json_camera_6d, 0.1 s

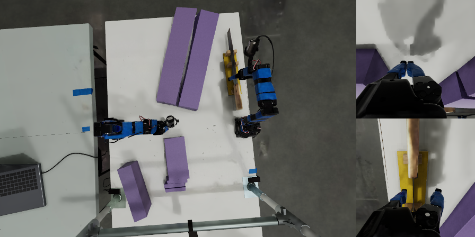R 294 -199 651, -1 -6 100, -99 11 0, 45. L -62 34 684, 47 4 88, -4 -100 7, 0. Camera 717, 0 -7 -100
{"right": {"position": [0.294, -0.199, 0.651], "rotation": [0.110, 0.992, 0.060, -0.994, 0.111, -0.004], "gripper": 0.045}, "left": {"position": [-0.062, 0.034, 0.684], "rotation": [-0.880, 0.069, 0.470, -0.041, -0.997, 0.069], "gripper": 0.000}}

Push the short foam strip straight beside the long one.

{"right": {"position": [0.294, -0.199, 0.651], "rotation": [0.110, 0.992, 0.061, -0.994, 0.110, -0.004], "gripper": 0.047}, "left": {"position": [-0.102, -0.009, 0.684], "rotation": [-0.867, 0.213, 0.450, -0.203, -0.977, 0.072], "gripper": 0.000}}
